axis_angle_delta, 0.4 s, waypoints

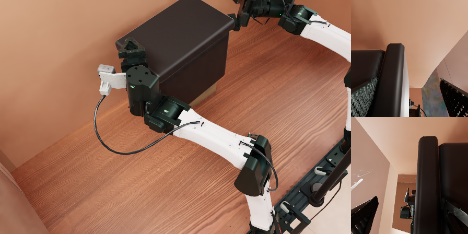R 517 -6 497, 60 79 8, 6 6 -100, 91. L 542 313 476, 87 -49 3, -1 4 100, 91. Camera -32 650 1090, 44 -38 -81, -65 -76 0

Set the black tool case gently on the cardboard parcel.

right position: 5.4 -2.4 -3.1; rotation: 0.10 0.88 -0.47 4.0
left position: 4.4 -7.8 0.0; rotation: 0.23 -0.35 -0.91 7.4
